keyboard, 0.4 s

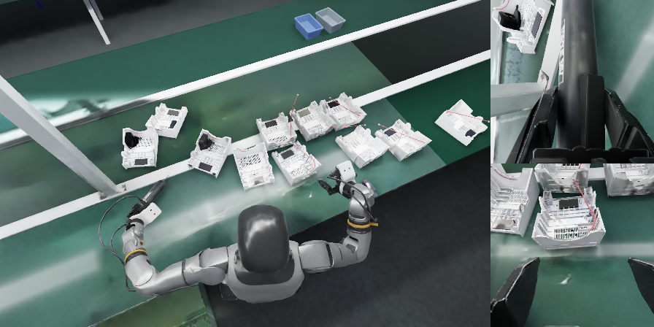R 303 889 435, -35 62 70, 91 5 41, 82. L -411 983 347, -20 61 77, 53 73 -44, 38. Camera 1053, -1 87 48, 100 1 0

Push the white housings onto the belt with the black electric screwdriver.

L> d92 r11 s30 i6 e16 j2 x38
